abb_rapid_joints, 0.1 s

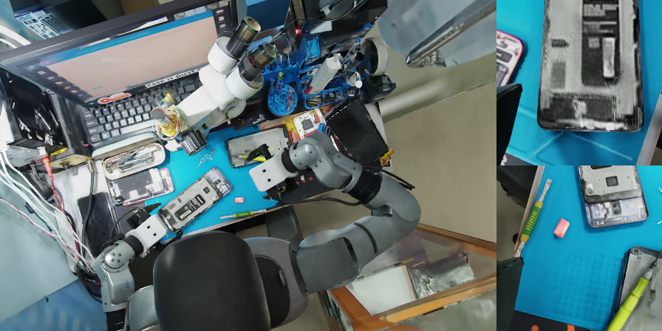R joints -16 -61 15 -39 13 25 72, 149 -86 117, -14 66 -74, 98 20 -1, 82. L joints 30 37 12 -38 7 17 -66, 111 149 45, 23 -61 -76, -93 -37 1, 82. Camera 161 -55 851, 3 -3 -100, -28 -96 2
T_ROB_R: MoveAbsJ [-16.3,-60.6,15.3,-38.5,13.3,25.4,72.4], vmax, fine, tool0;
T_ROB_R: g_MoveTo 81.8;
T_ROB_L: MoveAbsJ [29.7,37.2,12.3,-38.1,6.9,17.3,-65.8], vmax, fine, tool0;
T_ROB_L: g_MoveTo 81.8;

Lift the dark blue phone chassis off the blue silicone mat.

T_ROB_L: MoveAbsJ [28.9,36.8,10.5,-33.9,7.8,13.9,-64.6], vmax, fine, tool0;
